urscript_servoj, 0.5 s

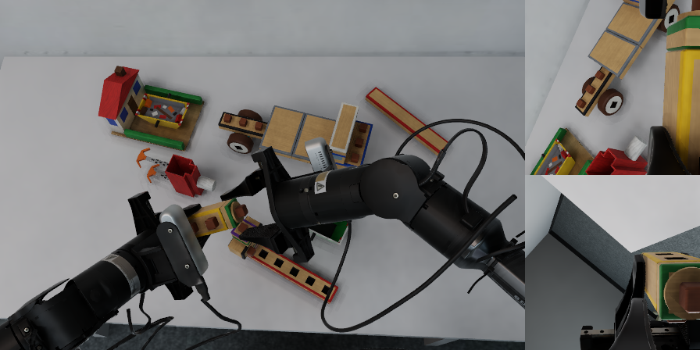R joints 44 84 -73 45 47 75, 207 57 276, 7 80 -60, -75 -35 -56, 50. L joints -50 48 -35 25 29 13, 209 122 235, 66 -48 -58, -75 -34 -57, 31. Camera 1 -6 849, 41 6 -91, 1 -100 -6
servoj([0.7718, 1.4731, -1.2707, 0.7903, 0.8263, 1.3004]) # right
rq_move(126) # right
servoj([-0.8760, 0.8322, -0.6110, 0.4438, 0.5144, 0.2308]) # left
rq_move(175) # left

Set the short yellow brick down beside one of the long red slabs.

servoj([0.7986, 1.5054, -1.2697, 0.7991, 0.7845, 1.2821]) # right
rq_move(129) # right
rq_move(255) # left
